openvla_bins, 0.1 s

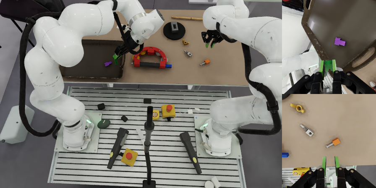R 387 -276 1128, 0 48 88, 100 4 -2, 24. L -141 -217 1152, -68 47 56, 51 -24 83, 22. Camera 1073, -1 -41 -91

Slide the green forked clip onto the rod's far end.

128 128 128 128 128 128 69 139 127 129 146 115 125 1
